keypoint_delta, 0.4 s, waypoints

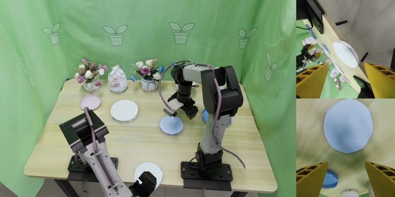R 144 764 647, 0 100 -2, -67 1 75, 81. L -31 776 302, 31 69 66, -59 68 -43, 81. Camera 823, -1 72 70, 100 2 0

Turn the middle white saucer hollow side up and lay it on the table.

R500500500497500503503500496 L502514468533483518483464521
